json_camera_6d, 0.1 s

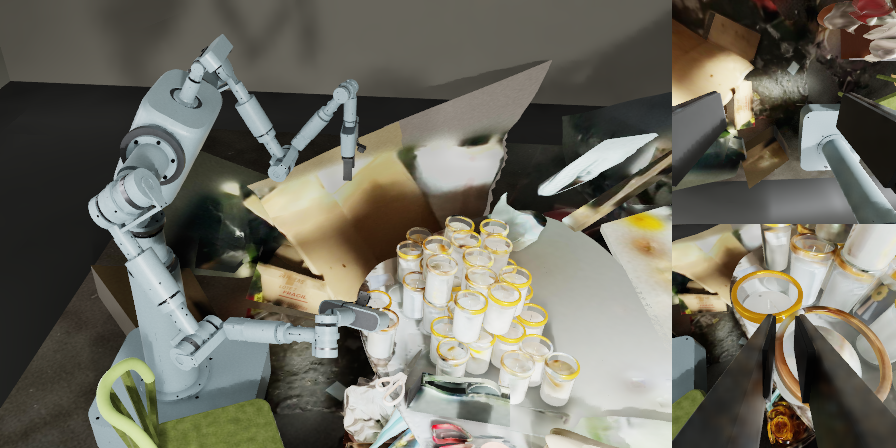R 96 234 1762, 38 8 92, 90 20 -39, 14. L 45 -186 2333, -1 84 54, -12 53 -84, 88. Camera 1325, 0 -83 -56
{"right": {"position": [0.096, 0.234, 1.762], "rotation": [0.218, -0.976, -0.007, 0.898, 0.204, -0.389], "gripper": 0.014}, "left": {"position": [0.045, -0.186, 2.333], "rotation": [0.993, 0.068, -0.097, -0.119, 0.534, -0.837], "gripper": 0.088}}

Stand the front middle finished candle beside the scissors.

{"right": {"position": [0.096, 0.234, 1.762], "rotation": [0.217, -0.976, -0.008, 0.898, 0.203, -0.390], "gripper": 0.000}, "left": {"position": [0.045, -0.186, 2.333], "rotation": [0.993, 0.069, -0.098, -0.120, 0.534, -0.837], "gripper": 0.088}}
